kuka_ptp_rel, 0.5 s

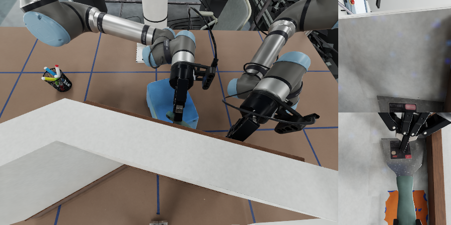R joints 23 -27 64 -61 16 -24, 663 58 351, 98 -17 1, -1 0 100, 27. L joints -54 -129 -67 -184 -95 -124, 750 172 349, 69 -69 -21, 15 -15 98, 1. Camera 803 9 703, -41 7 -91, 6 100 5

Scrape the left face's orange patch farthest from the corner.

R: PTP_REL {A1 -0.60, A2 -2.53, A3 4.15, A4 -2.48, A5 -0.54, A6 0.89}
R: GRIP(0.0)
L: PTP_REL {A1 1.28, A2 0.78, A3 -2.66, A4 1.92, A5 1.21, A6 0.44}
L: GRIP(1.2)
